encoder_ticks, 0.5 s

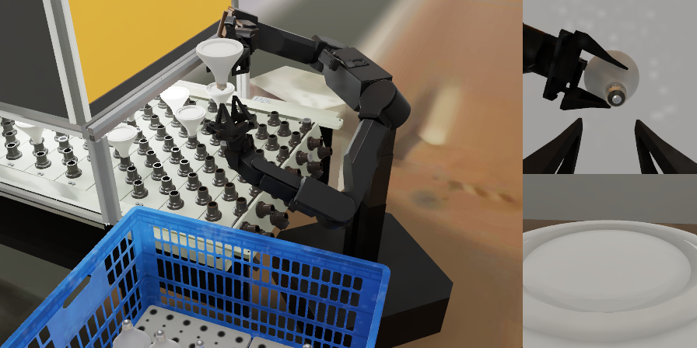R joints -112 8 81 -86 -104 -28 21, 508 175 564, 61 78 -12, 79 -61 1, 67. L joints 49 -29 -36 88 -117 21 -53, 491 182 466, 13 -13 98, 84 53 -4, 50. Camera 880 1477 1156, -29 -77 -56, -94 35 0
772,2141,2972,1071,865,1724,2293,67,2607,1713,1640,3048,719,2291,1448,50

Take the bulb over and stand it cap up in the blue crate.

766,2129,2962,1076,861,1728,2294,64,2625,1695,1618,3040,706,2295,1437,50
